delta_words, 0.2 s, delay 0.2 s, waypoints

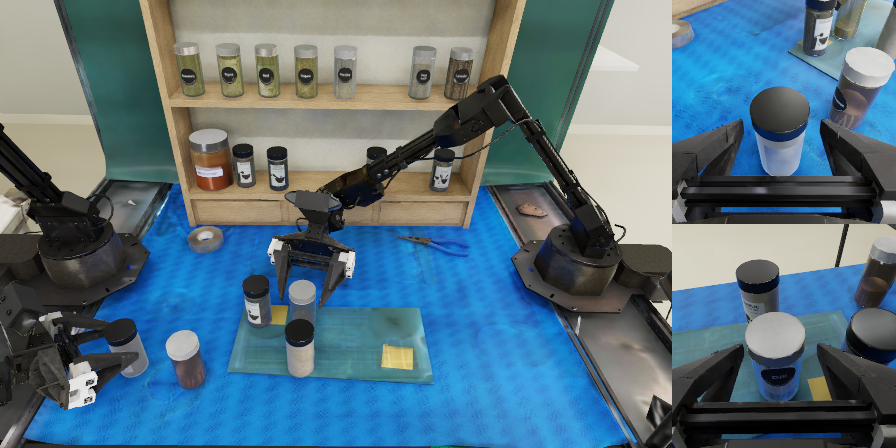R -47 533 516, -21 34 -91, -97 -1 22, 61. L -313 538 422, 69 35 63, 68 -1 -73, 61. Camera 603, 1 59 81, 100 -2 0

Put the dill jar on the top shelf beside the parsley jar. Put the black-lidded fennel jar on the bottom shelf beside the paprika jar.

R right 3 down 2 near 2 ccw 1 tipright 1 open 1 L right 2 down 1 away 3 tipaway 0 open 1
